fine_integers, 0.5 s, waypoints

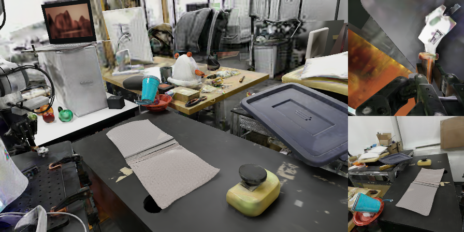R 55 288 46, 4 -10 -99, -65 -76 5, 20. Camera 224 -651 477, 41 81 -43, 87 -49 -9
5532,28847,4643,28671,-10574,1172,2037

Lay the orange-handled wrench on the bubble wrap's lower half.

21257,25476,11996,25254,-17249,1236,0
